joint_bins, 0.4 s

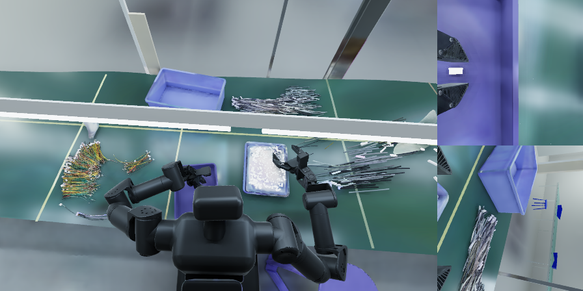R joints 23 -39 -27 -130 -40 34 21, 490 -320 275, 86 41 -30, 44 -90 5, 108. L joints -39 49 -64 -125 11 65 -43, 345 97 43, 4 -39 -92, -99 -13 1, 30. Camera -110 -24 1345, 49 3 -87, 5 -100 -1

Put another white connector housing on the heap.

128 128 128 128 128 128 128 255 129 130 128 130 128 124 129 72
